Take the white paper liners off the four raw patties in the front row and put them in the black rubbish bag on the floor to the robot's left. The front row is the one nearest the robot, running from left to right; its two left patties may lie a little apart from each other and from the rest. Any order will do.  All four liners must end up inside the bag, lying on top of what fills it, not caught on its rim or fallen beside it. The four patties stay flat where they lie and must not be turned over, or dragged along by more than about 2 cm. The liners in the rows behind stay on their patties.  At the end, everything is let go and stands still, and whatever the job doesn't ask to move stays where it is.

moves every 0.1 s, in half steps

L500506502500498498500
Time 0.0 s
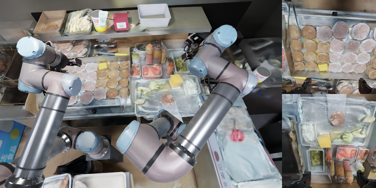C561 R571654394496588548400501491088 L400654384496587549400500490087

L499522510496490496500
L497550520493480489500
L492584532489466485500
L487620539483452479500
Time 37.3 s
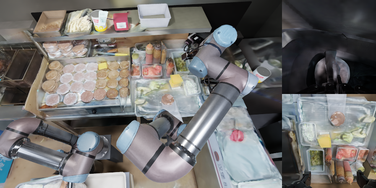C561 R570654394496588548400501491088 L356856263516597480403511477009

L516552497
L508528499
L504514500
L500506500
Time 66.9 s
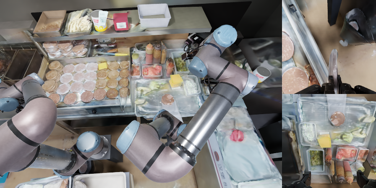C561 R570654394496588548400501491088 L315718343500600500457500410009

L502472464500518500492
L501486482500508500492
L499494490
L498498494
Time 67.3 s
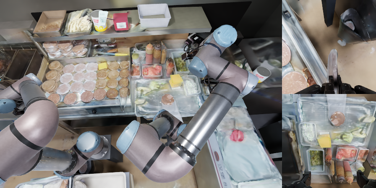C561 R570654394496588548400501491088 L316716340500600500452500412009

hold
hold
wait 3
L498510500
L495534490498506500492
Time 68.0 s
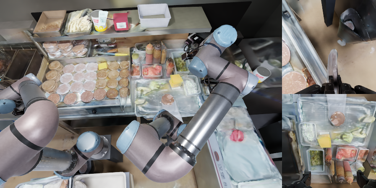C561 R570654394496588548400501491088 L315716340500600500452500412009

L488574473496512498492
L483622451492522493492
L483668425491530491492
L491708397489538487492
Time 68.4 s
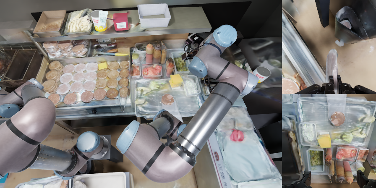C561 R570654394496588548400501491088 L313728335502600498446499416009

L505740368487544485492
L512692389491536487492
L531706368491540485492
L557714347491544481492
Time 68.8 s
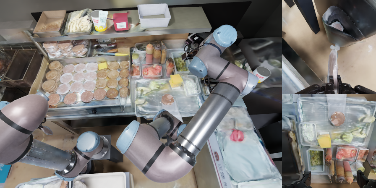C561 R570654394496588548400501491088 L314754320506600493432499426009

L551670375493536485492
L578682353493542481492
L605684337496544478492
L591644368495536482492
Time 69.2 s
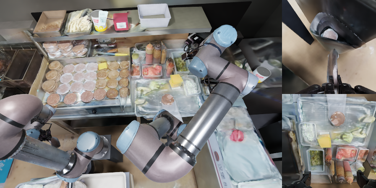C561 R570654394496588548400501491088 L320774305511599489422502437009

L618648354498540478492
L641638347500542476492
L665634339500546474492
L637600373501536478492
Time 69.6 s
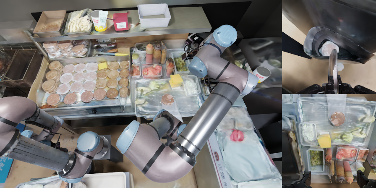C561 R570654394496588548400501491088 L337794285519597485412510453009

L645584380501536478492
L642566391503534478492
L641556399503532478492
L628544415505528480492
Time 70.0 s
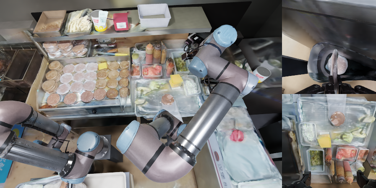C561 R570654394496588548400501491088 L354803271525595483408518467009

L601530437505522484492
L569518459503514490492
L542508477502508494492
L523504488
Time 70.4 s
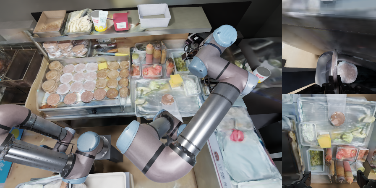C561 R570654394496588548400501491088 L363806265528594482406523473009

L512502495
L506500496
L504500498
hold
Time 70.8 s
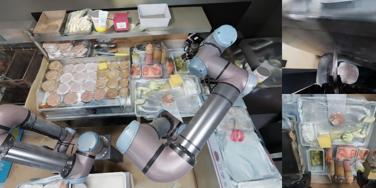C561 R570654394496588548400501491088 L364806265529594482406524474009

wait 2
L496510502
L486536505
L471576508
L459624511
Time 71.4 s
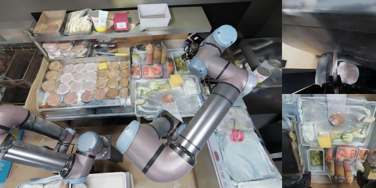C561 R570654394496588548400501491088 L363810265529594482406524474009

L459670511
L467706508
L486726503
L506726496
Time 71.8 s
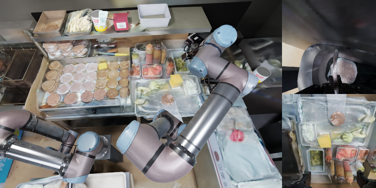C561 R570654394496588548400501491088 L359832266529594482406524474009

L521706491
L527662492
L520608493
L514564495
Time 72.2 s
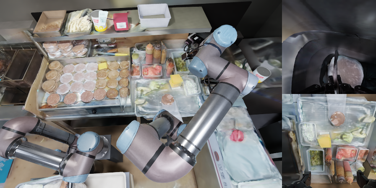C561 R570654394496588548400501491088 L362853265529594482406524474009

L506532498
L502516498
L500508500
L498504500
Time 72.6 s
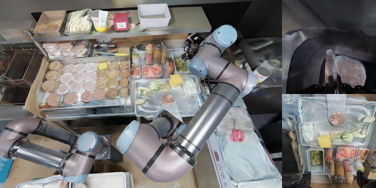C561 R570654394496588548400501491088 L363856265529594482406524474009

hold
hold
hold
L492494501500500500540
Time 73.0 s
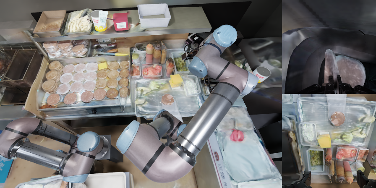C561 R570654394496588548400501491088 L362856265529594482406524474009

L486488501500500500540
L470476502500500500540
L456464503500500500540
L451426507500500500536
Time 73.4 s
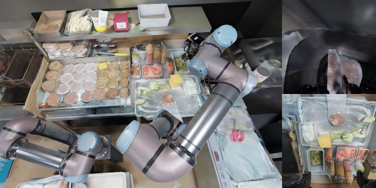C561 R570654394496588548400501491088 L359854265529594482406524474037

L451390511500500500523
L457358515500500500509
L465338518500502500505
L470328524504502504500
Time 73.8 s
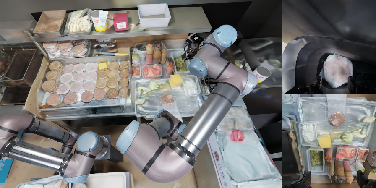C561 R570654394496588548400501491088 L354839267529594482406524474053

L474324528507502509500
L478322535513502515500
L481322539517502519500
L488364531515502517500
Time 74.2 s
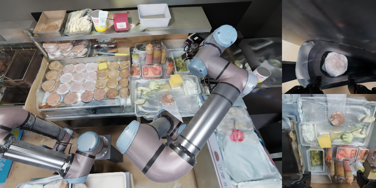C561 R570654394496588548400501491088 L350818270524596486405520476053

L490364533517504517500
L488362535517504519500
L492390530513504515500
L495422522509502511500
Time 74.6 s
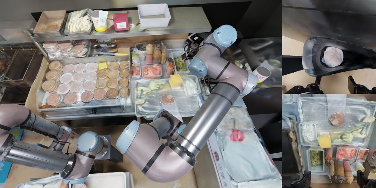C561 R570654394496588548400501491088 L348802274516598492404514478053

L499454512506502506500
L500476506
L502488504
L502494502
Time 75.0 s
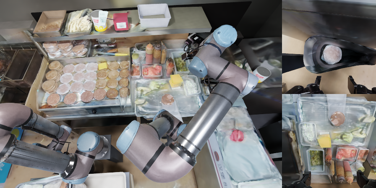C561 R570654394496588548400501491088 L348798275514599494403512479053

hold
hold
hold
hold
